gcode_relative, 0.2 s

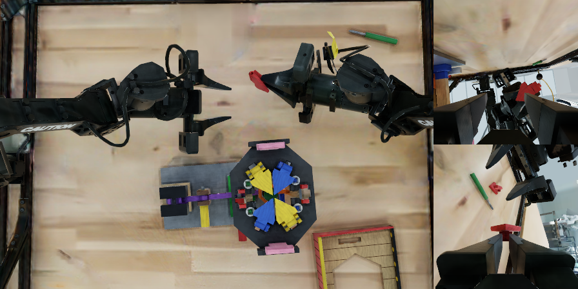R 165 -77 101, 24 92 -32, 40 21 89, 7. L 124 5 95, 4 -91 -40, 99 -1 13, 50. Camera 3 -4 870, 5 3 -100, 0 -100 -3

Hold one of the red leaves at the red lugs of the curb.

T1 G91 G1 X-8.1 Y4.0 Z5.3 A2.9 B4.9 C2.1 S0.0
T2 G91 G1 X-4.3 Y4.6 Z2.1 A-2.6 B-5.2 C0.0 S50.3
